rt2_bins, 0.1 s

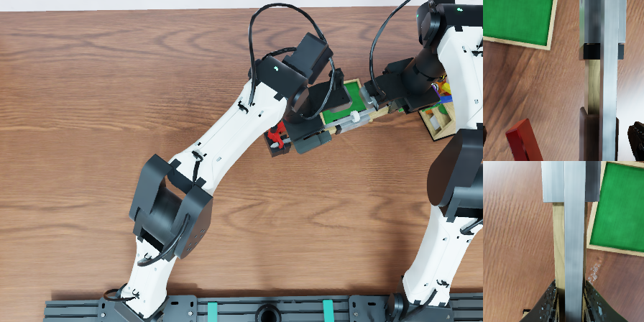R 409 -252 137, -6 18 -98, 93 36 1, 16. L 372 -76 146, 14 -34 -93, -94 -34 -2, 93. Camera 22 31 905, 33 3 -94, 0 -100 -4

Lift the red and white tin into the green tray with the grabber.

0 128 128 128 128 128 128 255 128 128 128 128 128 128 0
